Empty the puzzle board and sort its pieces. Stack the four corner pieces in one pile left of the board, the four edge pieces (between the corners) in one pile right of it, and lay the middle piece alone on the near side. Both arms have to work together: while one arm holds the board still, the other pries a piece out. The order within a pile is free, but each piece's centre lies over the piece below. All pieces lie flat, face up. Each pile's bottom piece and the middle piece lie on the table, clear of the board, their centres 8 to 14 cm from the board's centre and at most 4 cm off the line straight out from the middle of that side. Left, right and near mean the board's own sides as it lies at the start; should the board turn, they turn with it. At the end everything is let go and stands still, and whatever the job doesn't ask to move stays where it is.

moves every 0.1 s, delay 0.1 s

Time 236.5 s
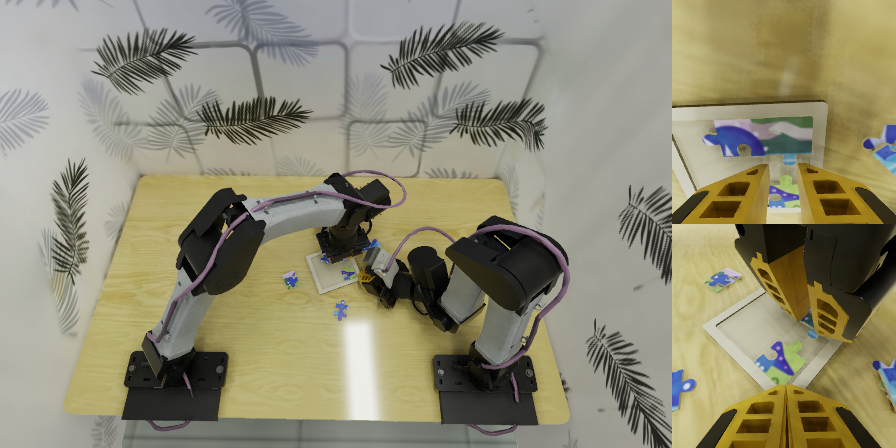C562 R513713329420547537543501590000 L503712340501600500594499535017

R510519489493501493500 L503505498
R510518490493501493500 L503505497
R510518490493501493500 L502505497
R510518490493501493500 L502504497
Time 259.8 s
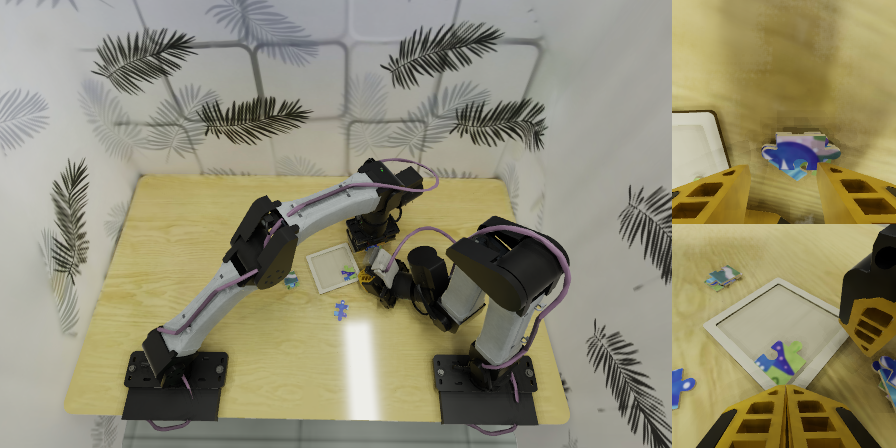C562 R513713329420547537542500591000 L518711346498600497594503535030

R510518490493501493500 L479482479489494490500
R510518490493501493500 L481494483487492489500
R510519490492501494500 L483502486486492489500
R510519490492501494500 L493503490490494490500
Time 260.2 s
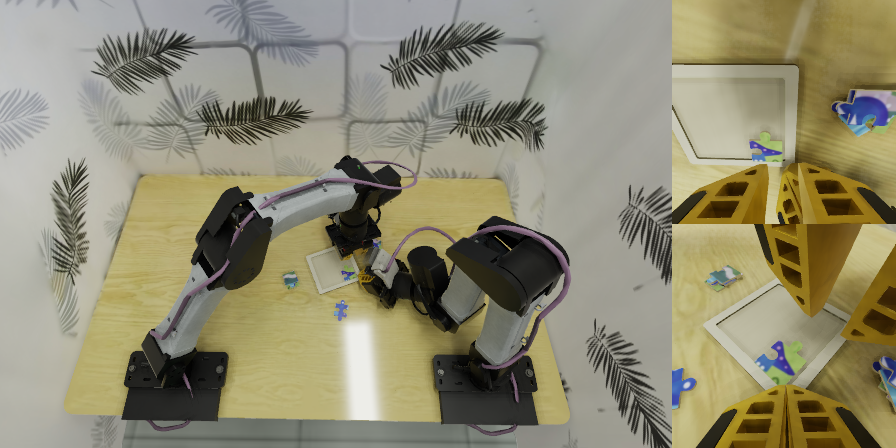C562 R513713329420547537542500591000 L507706337502599485592504539018

R510518490492501494500 L500505494493496490500
R509518489492501494500 L504506497495497491500
R509518489492501493500 L503506499496497492500
R509518489492501493500 L504506503498498494500
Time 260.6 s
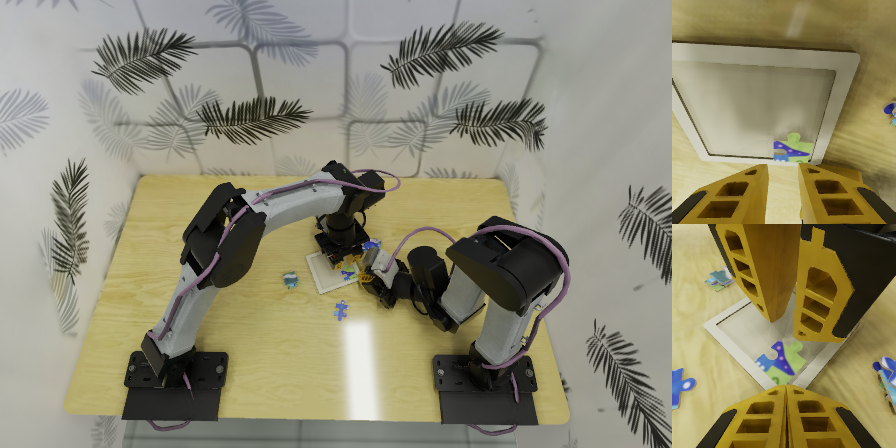C562 R513713329420547537542500591000 L504709333508596474590504543018

R509519489492501494500 L505505505500498494500
R510519490492501494500 L506504506502499495500
R510518490492501494500 L504505505501499496500
R509518489492501493500 L504505505501499497500
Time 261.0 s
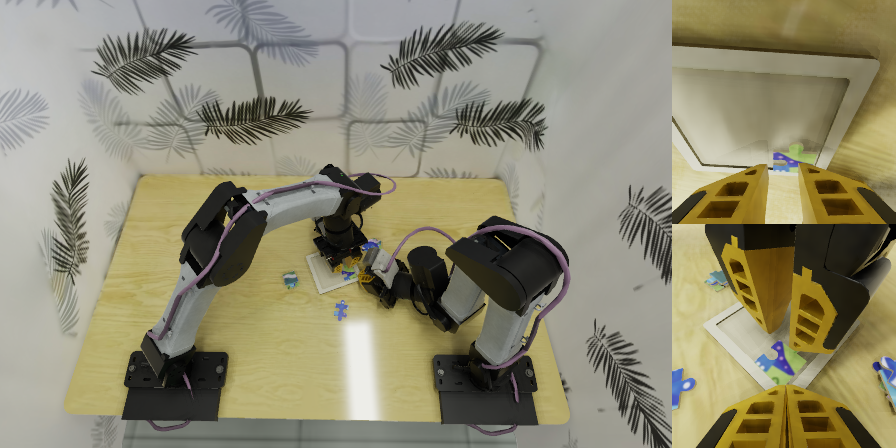C562 R513713329420547537542500591000 L504712333510596473590503544018

R509518489492501493500 L504505506501499497500
R509519489492501493500 L503506505
R510518490492501493500 L502505504
R510518490492501493500 L501504504
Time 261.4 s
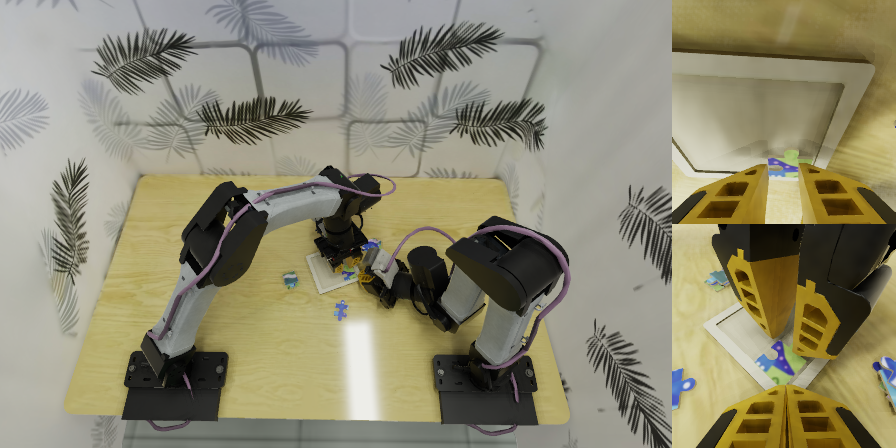C562 R513713329420547537542500591000 L505713333512596474590501544018

R510518490492501493500 L501504504
R509519489492501494500 L501503504
R509518489492501494500 L501503504
R509518489492501494500 L501503503
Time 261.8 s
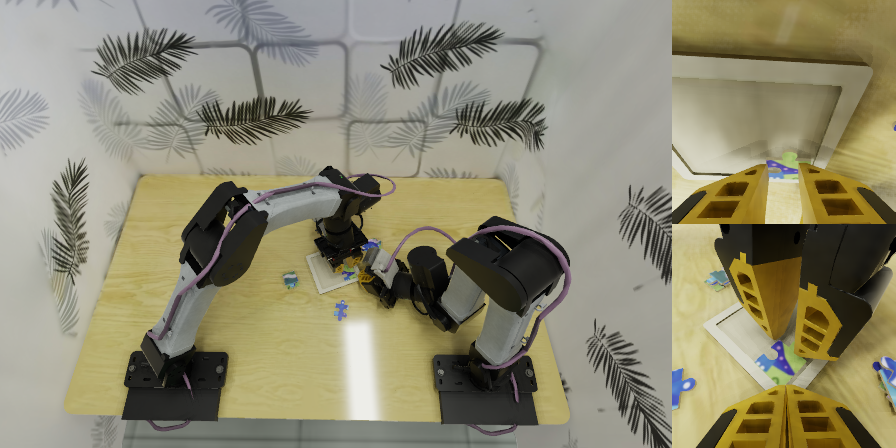C562 R513713329420547537542500591000 L505713334512596474589501545018

R510519489492501493500 L500503502
R510518489492501494500 L500503500
R510518489492501494500 L500503499
R509518489492501494500 L499503499
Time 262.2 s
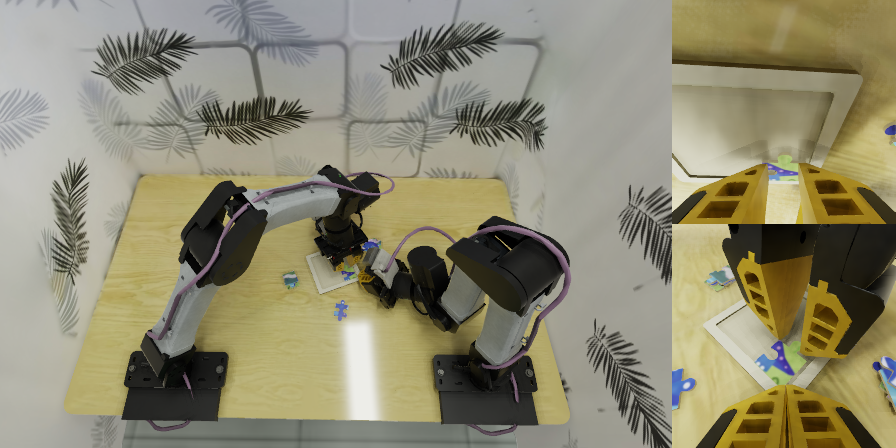C562 R513713329420547537542500591000 L505713334514596474589499545018

R509518489493501494500 L499502499
R509518489493501494500 L499502499
R510518489492501493500 L499502499
R510518490492501493500 L499502499
R510519490492501493500 L499502499
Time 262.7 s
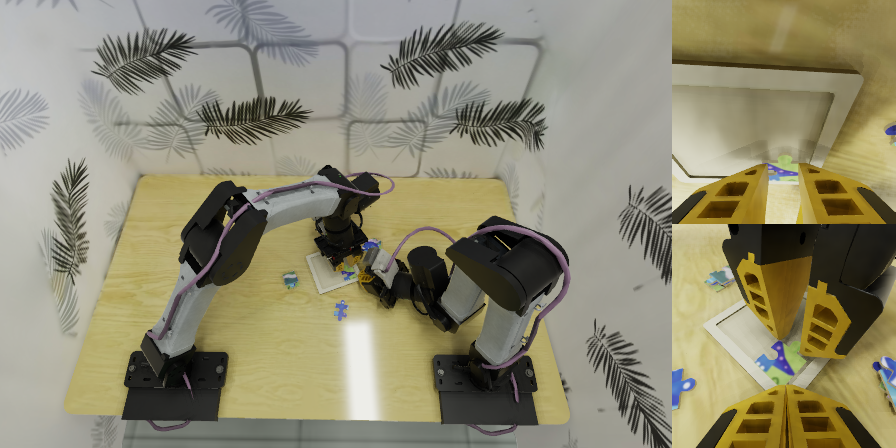C562 R513713329420547537542500591000 L505713334514596474589499545018

R509519489492501493500 L499502499
R509518489493501494500
R510518489493501494500
R510518490493501494500
R510518490492501493500
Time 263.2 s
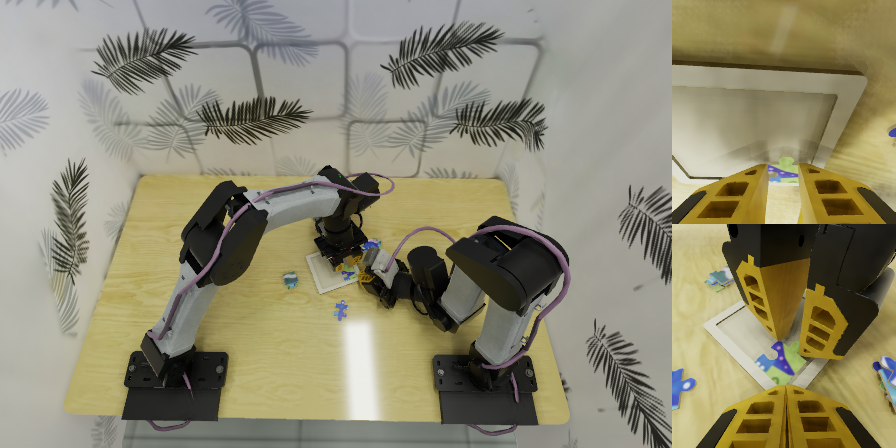C562 R513713329420547537542500591000 L505714334513596474589500545018

R509518489492501493500
R509519489492501493500
R509519489492501493500 L501503501500501500500
R510519490492501493500 L501506501501502501500
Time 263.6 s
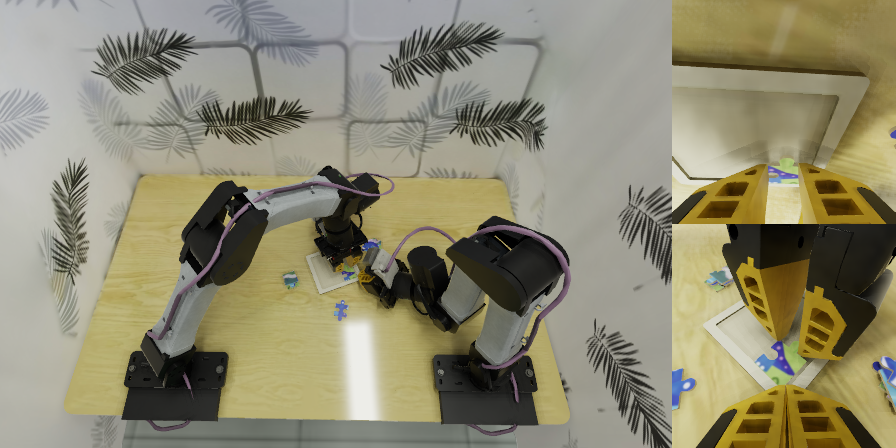C562 R513713329420547537542500591000 L505714334513596474589500545018

R510518490493501493500 L501507501
R510518490493501493500 L501504502
R510519490492501493500 L502503502
R510518490493501493500 L502503502
R510518490492501493500 L502503502
R509518489493501494500 L502503502501502500495
R510519489492501493500 L502503502501502500495
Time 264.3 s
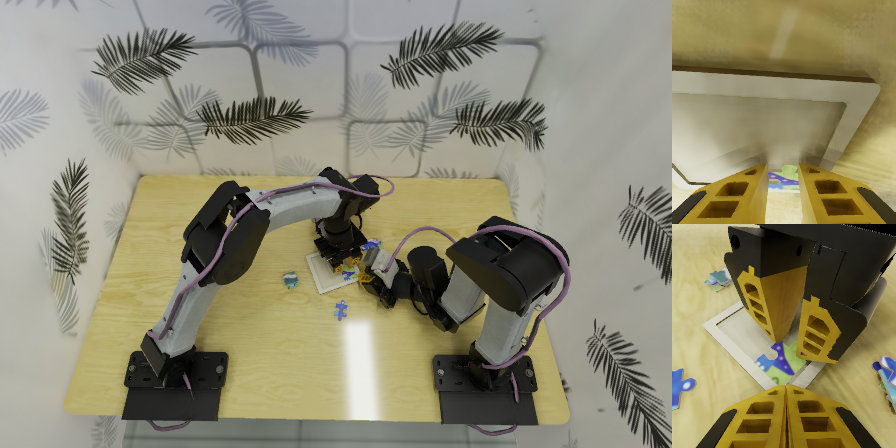C562 R513713329420547537542500591000 L505715334513595473589501545016

R509518489493501494500 L501503501
R510518490493501493500 L501502501
R510518490492501493500 L500502501
R510518490492501493500 L500502501
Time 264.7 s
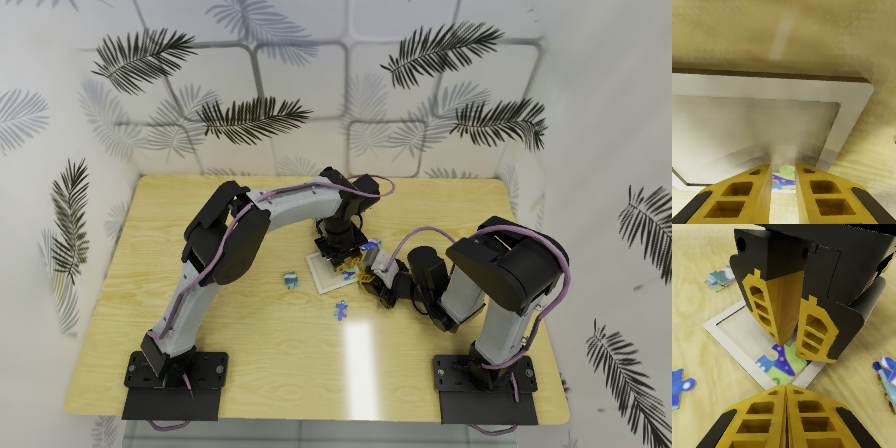C562 R513713329420547537542500591000 L505715334513595473590500544014

R510518490492501493500 L500502501501500500492
R509519489493501494500 L500502501501500500492
R509518489493501494500 L499502500
R509518489493501494500 L498502500
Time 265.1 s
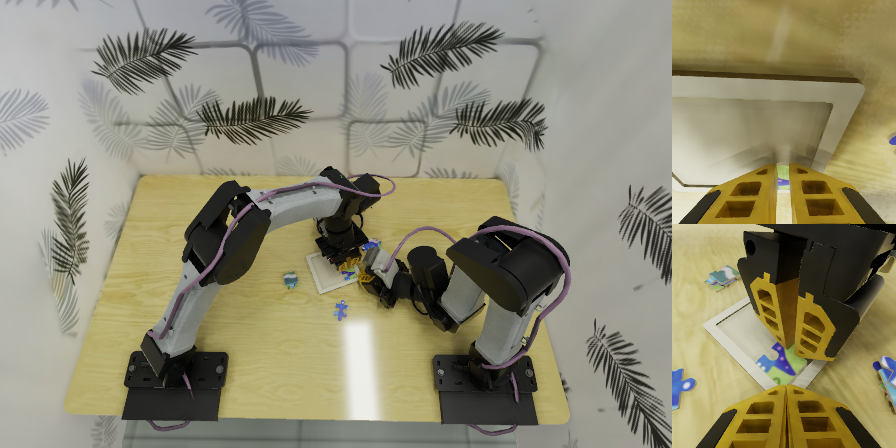C562 R513713329420547537542500591000 L506715334514595473590499544007

R510518490492501493500 L498502500
R510518490492501493500 L498502500
R510518490492501493500 L498502500
R509519489492501493500 L498502500
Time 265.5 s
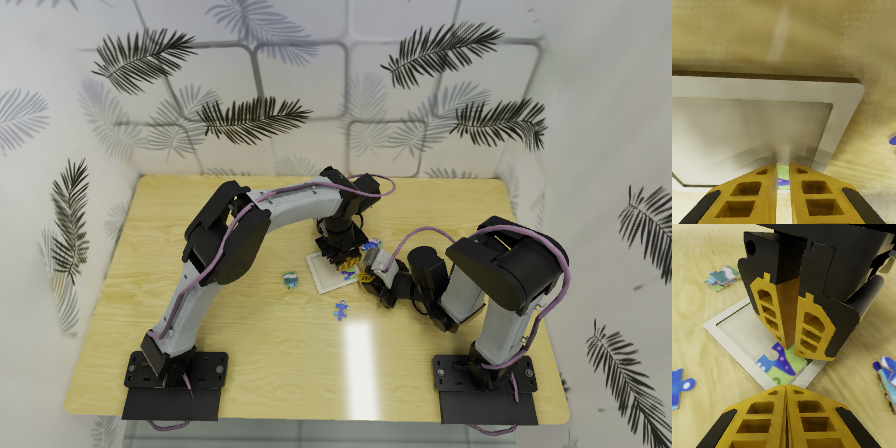C562 R513713329420547537542500591000 L506715334514595473590499544007

R509518489492501493500 L498502500
R509518489493501493500 L498502500
R510518490493501493500 L499502500
R510518490493501493500 L499502500
R510518490492501493500 L498502500
R510518490493501493500 L498502500
R510518490493501493500 L496498502
R510518490493501493500 L494493503
R510518490493501493500 L493487503
R510518490493501493500 L492481504
R510518490493501493500 L492481504
R510518490493501493500 L493481504
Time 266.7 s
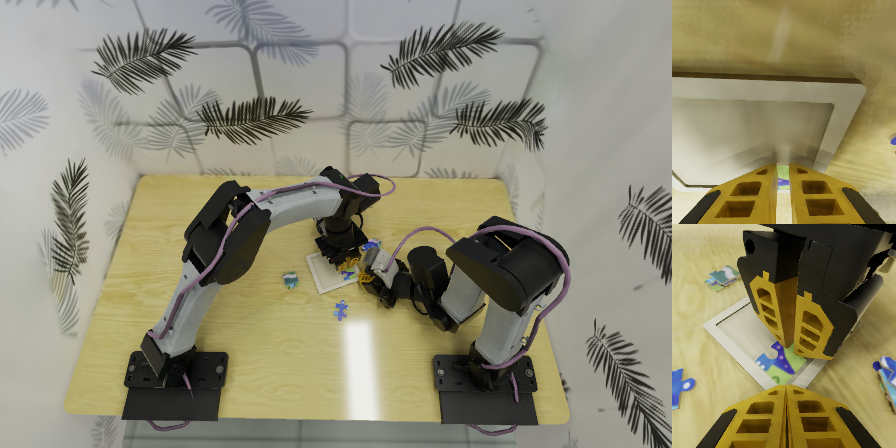C562 R513713329420547537542500591000 L505715335513596473590500543007

R510518490493501493500 L496481503
R510518490493501493500 L499481503
R510518489493501493500 L500482503
R510518489493501493500 L500482503
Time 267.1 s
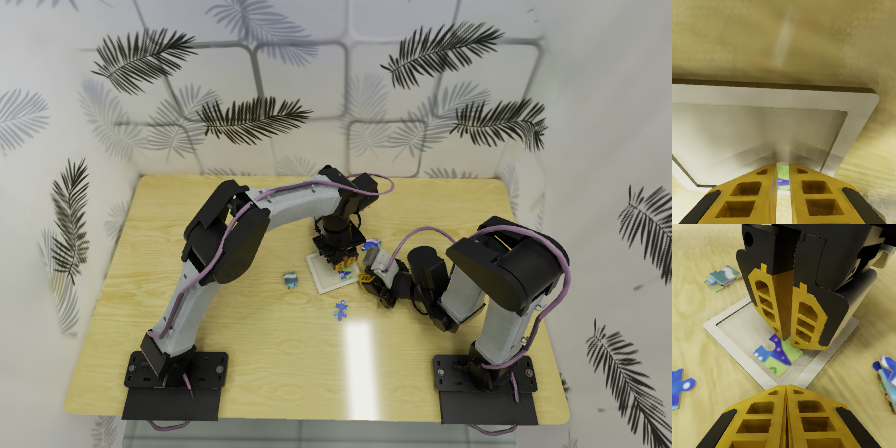C562 R513713329420547537542500591000 L504715335511596473590502543007

R510518490493501493500 L501483503
R510518490493501493500 L502485502500500497500
R510518490493501493500 L503487501500501497500
R510518490493501493500 L503489501501501497500
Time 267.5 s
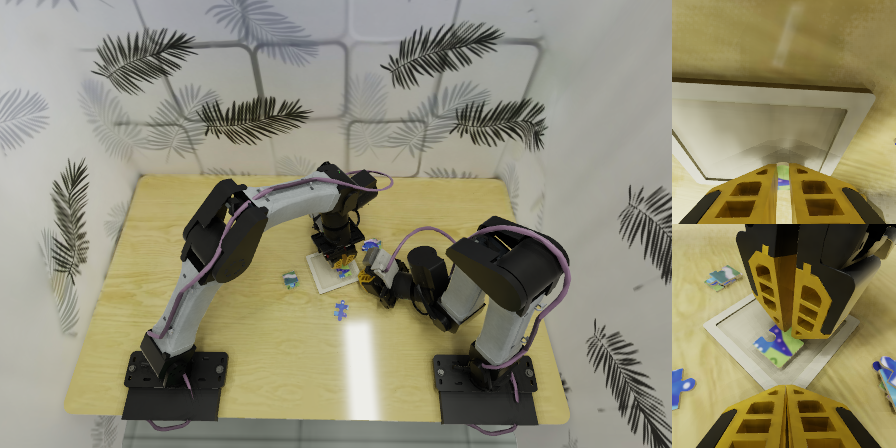C562 R513713329420547537542500591000 L503713335510596473590503544007

R510518490493501493500 L503492500
R510518490493501493500 L502496500
R510518490493501493500
R510518490493501494500 L501503498
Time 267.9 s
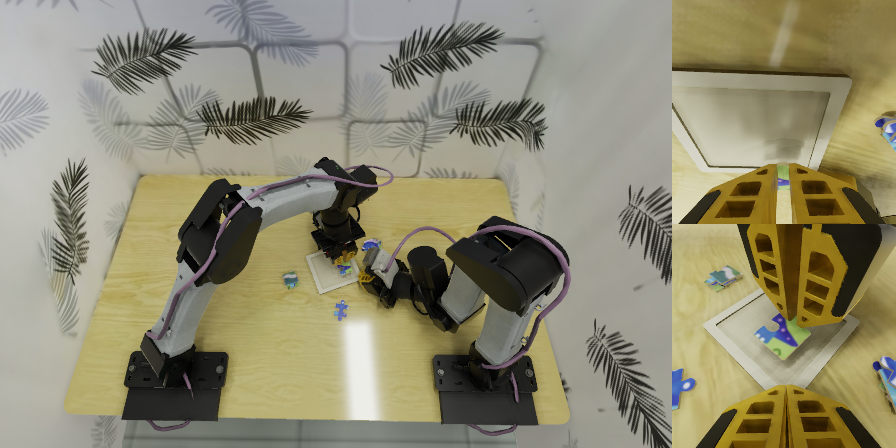C562 R513713329420547537542500591000 L503710336512596474590500543007

R510518490493501493500 L501503498
R509518489493501493500 L500503499
R509518489492501493500 L500503499
R510518490493501493500 L500503499
R510518490493501493500 L500503499
R510518490493501493500 L500503499
R510518490493501493500 L500503499
R510518490493501493500 L500503499
R510519490493501493500 L500503499
R510518490493501493500 L500503500
